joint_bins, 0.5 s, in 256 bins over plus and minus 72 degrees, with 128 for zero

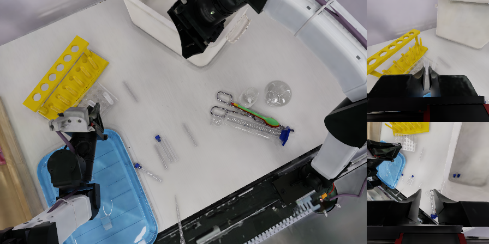R joints 13 113 115 -67 -25 -8, 403 -140 217, 29 51 -81, 51 -80 -32, 35. L joints -19 112 33 73 10 1, 426 125 81, 87 -49 -10, -49 -87 0, 10. Camera 156 9 757, 18 -10 -98, -47 -88 1

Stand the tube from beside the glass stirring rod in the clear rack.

143 125 116 135 142 147 111 128 129 128 128 128 128 0
